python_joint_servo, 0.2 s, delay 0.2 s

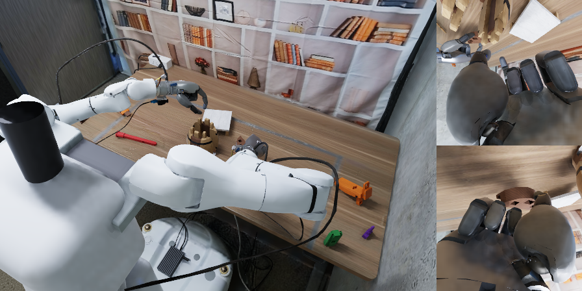R joints 10 -66 -108 -125 44 -34 -52, 544 -157 77, 27 43 -86, -82 57 2, 40, tips -63 -140 232, -63 -194 232, -28 -136 138, -7 -141 132, 7 -152 120. L joints 37 51 35 -129 21 28 -22, 532 29 217, 3 -47 -88, 100 2 2, 22, tips -63 150 219, -63 182 219, -32 148 126, -15 158 120, 5 162 111. Camera -231 -439 965, 60 31 -73, 46 -89 0
right.servo_j([0.177, -1.158, -1.892, -2.175, 0.764, -0.591, -0.904])
right.gripper.move(0.040)
right.move_thumb(-0.063, -0.140, 0.232)
right.move_index(-0.063, -0.194, 0.232)
right.move_middle(-0.028, -0.136, 0.138)
right.move_ring(-0.007, -0.141, 0.132)
right.move_little(0.007, -0.152, 0.120)
left.servo_j([0.649, 0.889, 0.605, -2.247, 0.364, 0.482, -0.387])
left.gripper.move(0.022)
left.move_thumb(-0.063, 0.150, 0.219)
left.move_index(-0.063, 0.182, 0.219)
left.move_middle(-0.032, 0.148, 0.126)
left.move_ring(-0.015, 0.158, 0.120)
left.move_little(0.005, 0.162, 0.111)

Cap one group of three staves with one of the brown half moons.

right.servo_j([0.273, -1.281, -1.881, -2.308, 0.697, -0.585, -0.737])
right.gripper.move(0.000)
right.move_index(-0.062, -0.193, 0.232)
left.servo_j([0.532, 0.890, 0.610, -2.202, 0.318, 0.463, -0.532])
left.gripper.move(0.028)
